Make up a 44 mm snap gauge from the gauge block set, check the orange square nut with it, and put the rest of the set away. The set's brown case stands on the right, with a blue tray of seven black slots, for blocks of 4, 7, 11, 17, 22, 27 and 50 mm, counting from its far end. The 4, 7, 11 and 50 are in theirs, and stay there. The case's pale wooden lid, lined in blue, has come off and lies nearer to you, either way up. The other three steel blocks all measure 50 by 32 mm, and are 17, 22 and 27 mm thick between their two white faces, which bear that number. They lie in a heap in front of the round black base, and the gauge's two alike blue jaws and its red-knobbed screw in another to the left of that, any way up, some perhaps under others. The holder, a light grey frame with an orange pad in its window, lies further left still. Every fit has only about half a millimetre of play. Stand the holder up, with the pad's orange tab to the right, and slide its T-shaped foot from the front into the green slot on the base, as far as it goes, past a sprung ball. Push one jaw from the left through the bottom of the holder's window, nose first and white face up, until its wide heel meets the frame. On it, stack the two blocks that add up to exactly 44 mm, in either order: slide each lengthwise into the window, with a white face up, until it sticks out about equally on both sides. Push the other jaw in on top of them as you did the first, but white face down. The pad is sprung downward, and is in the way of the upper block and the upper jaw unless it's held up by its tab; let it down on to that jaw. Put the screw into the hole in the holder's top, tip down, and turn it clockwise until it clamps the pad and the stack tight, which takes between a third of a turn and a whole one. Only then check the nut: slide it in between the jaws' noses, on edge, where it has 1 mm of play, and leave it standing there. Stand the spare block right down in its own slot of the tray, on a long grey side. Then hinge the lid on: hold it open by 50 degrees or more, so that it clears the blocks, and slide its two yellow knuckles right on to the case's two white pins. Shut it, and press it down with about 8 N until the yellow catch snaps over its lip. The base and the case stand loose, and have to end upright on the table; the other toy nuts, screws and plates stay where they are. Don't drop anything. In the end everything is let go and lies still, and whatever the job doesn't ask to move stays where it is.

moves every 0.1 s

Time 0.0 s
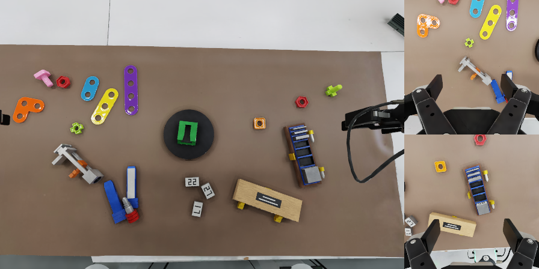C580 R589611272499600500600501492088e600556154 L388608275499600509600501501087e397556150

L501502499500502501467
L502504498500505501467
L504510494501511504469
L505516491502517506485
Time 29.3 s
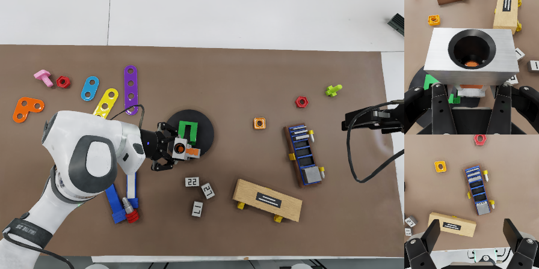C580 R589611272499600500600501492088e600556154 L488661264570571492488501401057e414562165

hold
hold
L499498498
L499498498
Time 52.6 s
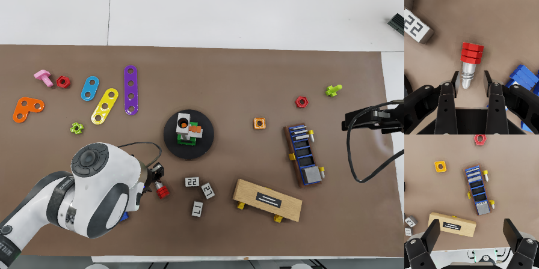C580 R589611272499600500600501492088e600556154 L461679235514597478431494428040e407558154

L475479495500459512500
L473484492500456512500
L473487490501454512500
L473487489501454512500
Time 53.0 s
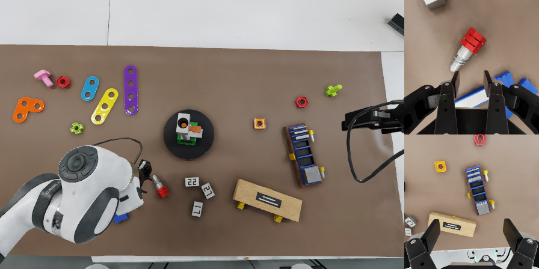C580 R589611272499600500600501492088e600556154 L455677235510597480469484406040e404557151

L473487489502453512500
L473487491503453511500
L474488491504453511500
L474488492505452510500
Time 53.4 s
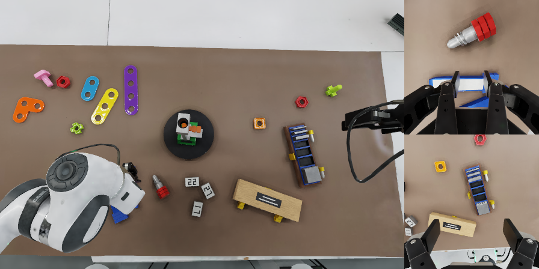C580 R589611272499600500600501492088e600556154 L448677233507598482518481403040e401556147

L474489493506452510500
L474489493507452510500
L473489493507452509500
L474489493507452509500
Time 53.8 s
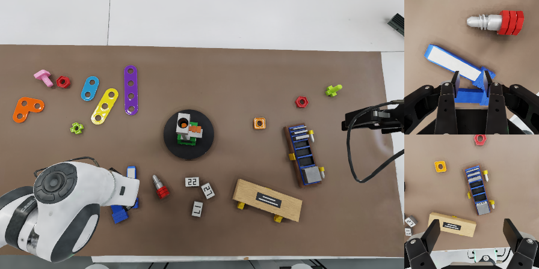C580 R589611272499600500600501492088e600556154 L441676231504599485563486423040e398555142

L473489494508452508500
L473489494508452508500
L473489494509452508500
L473489494509452508500
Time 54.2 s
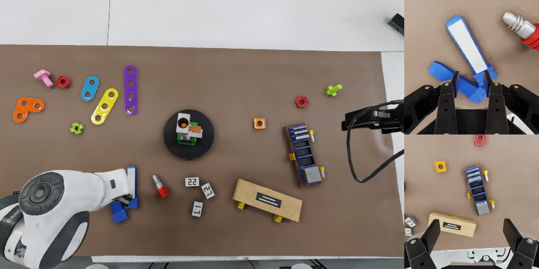C580 R589611272499600500600501492088e600556154 L434676230501599489592494461040e397555137

L474489494509452508500
L473490494510452507500
L474493495510455507500
L475496495510458506500
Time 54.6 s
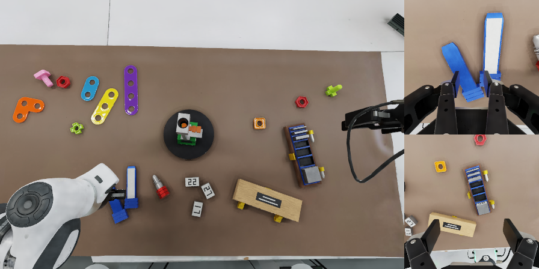C580 R589611272499600500600501492088e600556154 L428676228498600492600502507040e397555132

L478501495509465505500
L481504496509470505500
L485507497508479504500
L488508498508485503500
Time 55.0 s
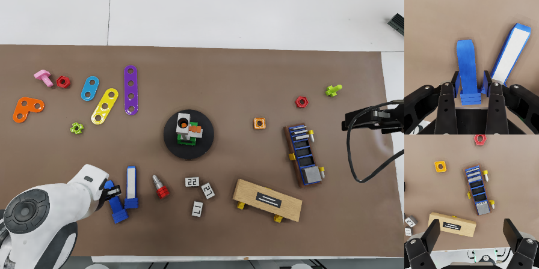C580 R589611272499600500600501492088e600556154 L424679227497600494594505534040e397555130

L491506499507491503500
L493504501506494503500
L494500502506496503500
L495497503506497502500
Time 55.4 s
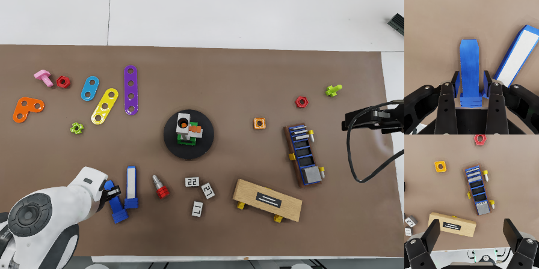C580 R589611272499600500600501492088e600556154 L423682226497600495592505539040e398555130

L496496504505498502500
L496495503505498502500
L496495503505498502500
L496495503505498502500
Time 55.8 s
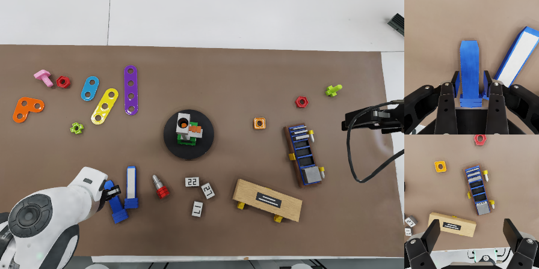C580 R589611272499600500600501492088e600556154 L423682227496600496592505539040e398555130

L496495502504498502500
L497495500503499501500
L498495499
L499496498
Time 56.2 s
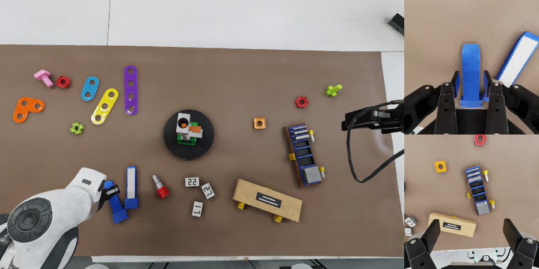C580 R589611272499600500600501492088e600556154 L422681227495600499591505541040e397556129

L500497498
hold
hold
hold
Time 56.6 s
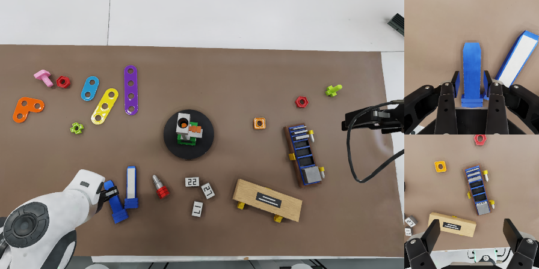C580 R589611272499600500600501492088e600556154 L422680227495600500591505541040e397556127

hold
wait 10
L500503501500500500514
L500505501500500500514
L500510501499500500513
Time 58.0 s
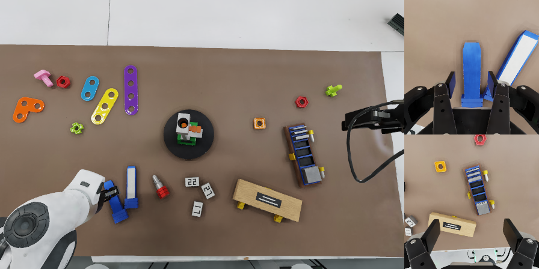C580 R589611272499600500600501492088e600556154 L422680227495600500591505541053e397556127

L500515501
L500520501
L500522502
L499521502
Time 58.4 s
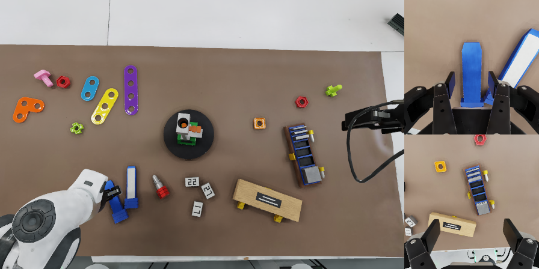C580 R589611272499600500600501492088e600556154 L422685226495600499591505540054e398555130

L499518502
L499514502
L499510502
L498507502
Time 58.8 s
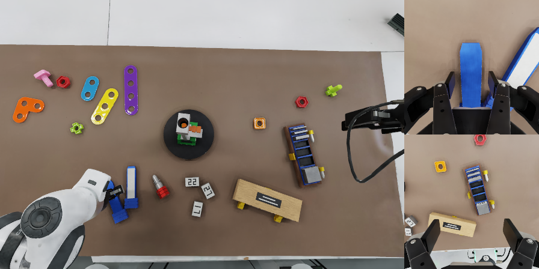C580 R589611272499600500600501492088e600556154 L422688226495600498591505540054e398555133

L498505502
L498504502
L498503502
L498503502
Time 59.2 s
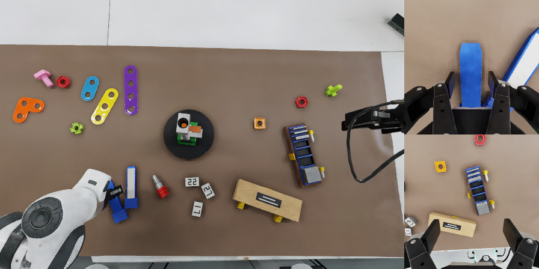C580 R589611272499600500600501492088e600556154 L422688226495600498591505540054e398555134

L498503502
L498502502
L498501501
L498501501
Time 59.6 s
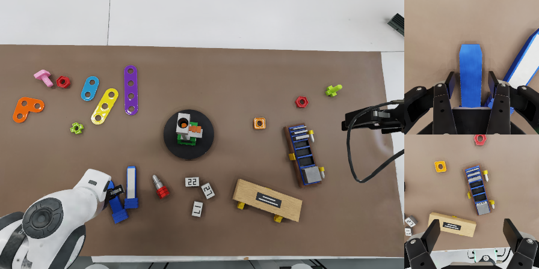C580 R589611272499600500600501492088e600556154 L422689226495600499591505540054e399555134

hold
hold
L500499500500500500460
L500499500500500500460
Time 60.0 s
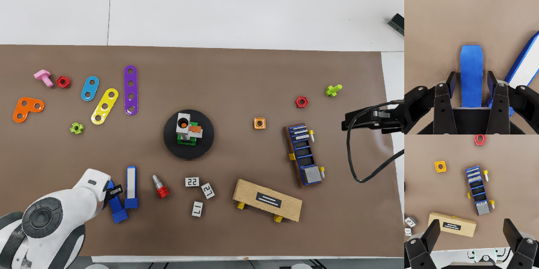C580 R589611272499600500600501492088e600556154 L422689227495600499591505541044e399555134

L500499500500500500460
L500499500500500500464
L500499500500500500468
L500499500500500500468
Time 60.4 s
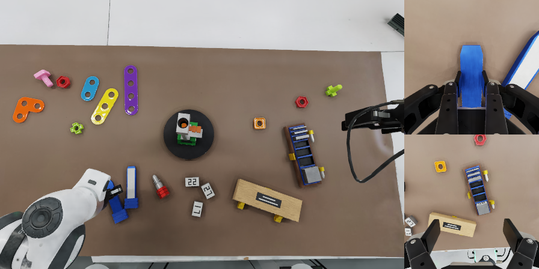C580 R589611272499600500600501492088e600556154 L422689227495600499591505541032e399555134

L500499500500500500468
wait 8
L500497500
L500495500
L500488500
L500481500
L500471500
L500462500
L498457501501504500490
